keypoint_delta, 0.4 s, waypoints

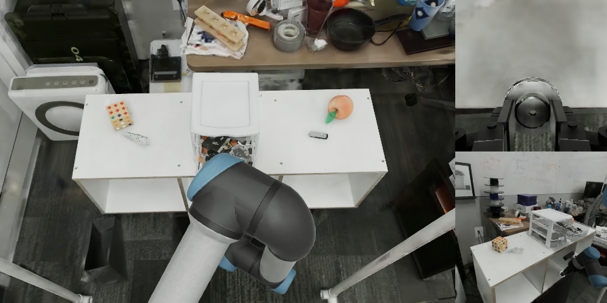R 52 1286 460, -1 90 43, 100 0 3, 24. Camera 1053, 0 89 46, 100 0 0

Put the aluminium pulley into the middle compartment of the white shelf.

R497513519524497508476497506
